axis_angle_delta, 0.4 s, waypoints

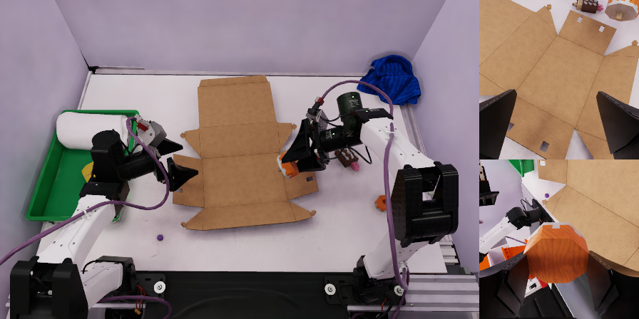R 284 -118 171, 4 87 -50, 7 -50 -87, 62. L 281 153 191, 50 -85 -16, -85 -52 12, 93. Camera -178 9 943, 52 1 -85, 1 -100 0

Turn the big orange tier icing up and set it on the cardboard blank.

right position: 0.9 6.8 3.1; rotation: 0.98 0.20 0.05 17.2; gripper: 2.2
left position: -0.4 -2.7 1.9; rotation: -0.55 -0.58 -0.60 14.8
